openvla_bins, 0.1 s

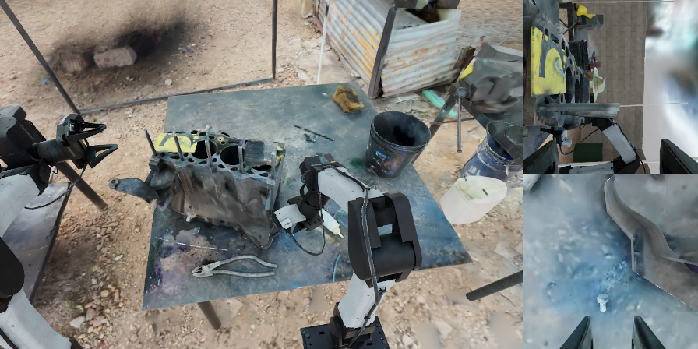R 96 158 828, -33 65 68, -50 -74 46, 26. L -394 -92 694, 92 -31 25, 0 -64 -77, 65. Camera 799, 0 -64 -77

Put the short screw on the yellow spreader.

128 127 128 129 128 128 69 128 128 128 128 128 128 169
